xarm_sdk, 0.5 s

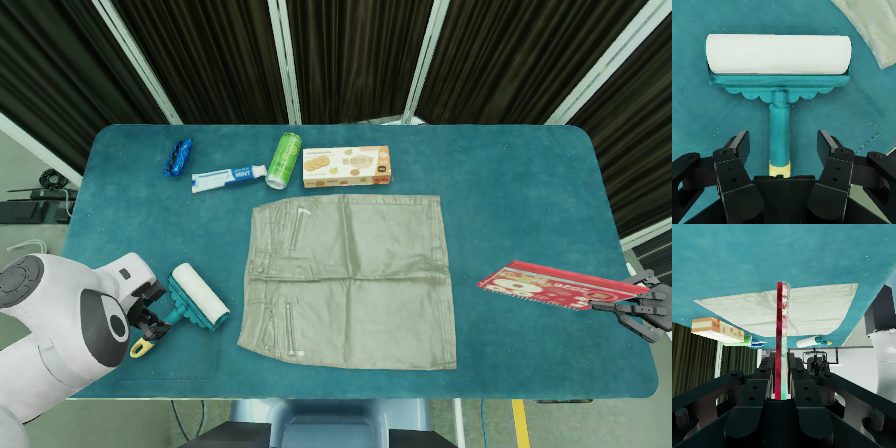R 381 -492 193, 16 88 -45, -98 18 1, 9. L 326 368 104, 0 -5 -100, -68 -74 4, 60. Camera 250 -5 867, 36 1 -93, 4 -100 0
right.set_servo_cartesian([380.5, -492.5, 193.4, 178.8, 63.2, -101.7])
right.set_gripper_position(92)
left.set_servo_cartesian([326.4, 368.4, 104.3, 177.8, -2.0, -42.4])
left.set_gripper_position(598)

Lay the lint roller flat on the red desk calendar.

right.set_servo_cartesian([383.4, -530.7, 175.0, 179.7, 65.1, -98.1])
right.set_gripper_position(3)
left.set_servo_cartesian([323.1, 377.6, 106.2, 180.0, -0.1, -41.5])
left.set_gripper_position(599)
